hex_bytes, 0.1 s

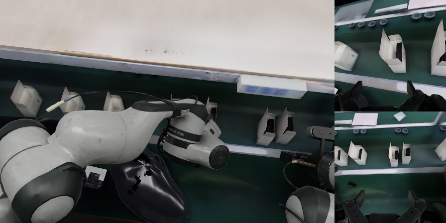R 404 743 258, 5 88 47, 99 2 -15, 89. L 66 962 442, -26 77 59, 96 28 6, 89. Camera 1130, 2 88 48, 100 -2 0

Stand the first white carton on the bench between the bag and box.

80080080080080080000C7CB8208777988517CC000
